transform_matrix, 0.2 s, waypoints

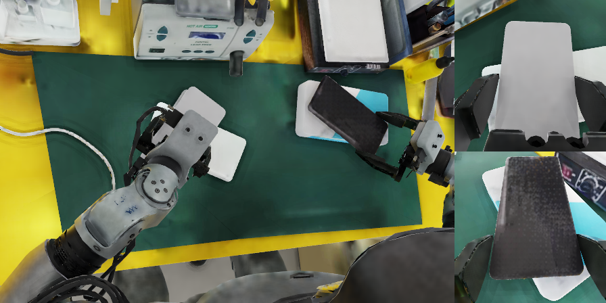R 252 -272 39, 46 72 -52, 84 -54 -1, 78. L 240 69 39, 61 -42 -67, -56 -83 1, 70. Camera 135 208 684, 11 -30 -95, 0 -95 30
right matrix: 0.292 0.839 0.460 0.252 0.436 -0.545 0.717 -0.272 0.851 -0.009 -0.524 0.039; gripper: 0.078
left matrix: 0.555 -0.562 0.613 0.240 -0.371 -0.827 -0.423 0.069 0.744 0.008 -0.668 0.039; gripper: 0.070

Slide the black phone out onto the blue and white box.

right matrix: 0.301 0.834 0.462 0.253 0.423 -0.551 0.719 -0.274 0.855 -0.021 -0.519 0.040; gripper: 0.082
left matrix: 0.555 -0.562 0.613 0.240 -0.370 -0.827 -0.423 0.069 0.745 0.008 -0.667 0.039; gripper: 0.082
